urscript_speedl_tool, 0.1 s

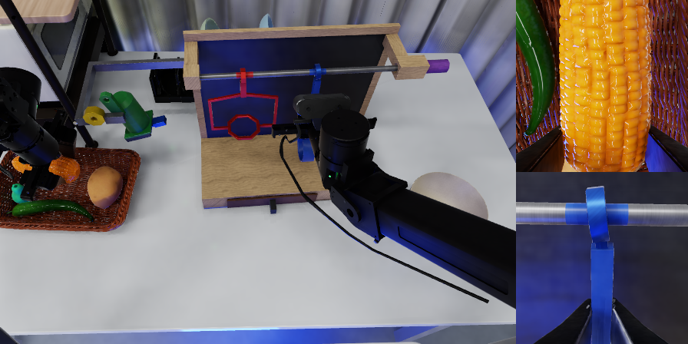R 114 457 457, -10 15 98, 99 0 10, 11. L -358 582 382, -2 98 21, 16 -20 97, 46. Camera 699, 2 84 55, 100 -3 0

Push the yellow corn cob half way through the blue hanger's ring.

speedl(in_tool([-0.002, -0.003, -0.023, 0.00, -0.32, -0.02]), a=5) # right
rq_move(255) # right
speedl(in_tool([-0.051, -0.050, -0.041, -0.15, 0.23, 0.63]), a=5) # left
rq_move(157) # left
